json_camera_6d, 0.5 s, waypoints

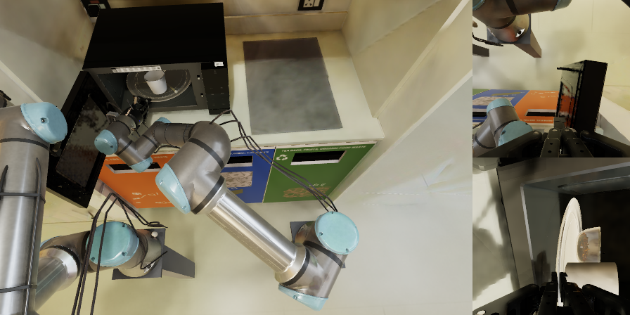R -376 -239 1084, 21 -63 74, 6 -75 -66, 6. L -519 -17 732, 1 39 92, -100 7 -1, 0. Camera 921, -2 -47 -88
{"right": {"position": [-0.376, -0.239, 1.084], "rotation": [-0.977, -0.177, 0.120, 0.056, -0.752, -0.657], "gripper": 0.006}, "left": {"position": [-0.519, -0.017, 0.732], "rotation": [0.068, 0.917, -0.392, -0.998, 0.068, -0.015], "gripper": 0.000}}

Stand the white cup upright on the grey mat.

{"right": {"position": [-0.371, -0.215, 1.060], "rotation": [-0.981, 0.015, 0.194, -0.138, -0.760, -0.635], "gripper": 0.020}, "left": {"position": [-0.519, -0.017, 0.732], "rotation": [0.068, 0.918, -0.391, -0.998, 0.068, -0.015], "gripper": 0.000}}
